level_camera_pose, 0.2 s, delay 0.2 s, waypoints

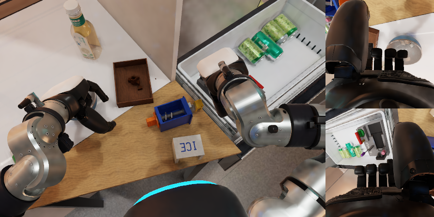R 131 499 259, -14 99 -3, -28 -1 96, 55, tips -66 64 189, -70 137 195, -56 85 122, -74 95 117, -93 101 109. L -138 500 222, 54 82 20, 33 0 -94, 58, tips -25 -56 200, -27 -135 206, -29 -83 134, -49 -88 131, -70 -93 128. Camera 630, 0 91 41, 100 0 0
R533625315486599497472499596055t500500500i500500500m500500500r500500500l500500500 L466625306554582520533500406058t500500500i500500500m500500500r500500500l500500500

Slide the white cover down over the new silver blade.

R523626310487597482452510587072t500497501i500503501 L465625306555581520534500406058t500499500i500501500
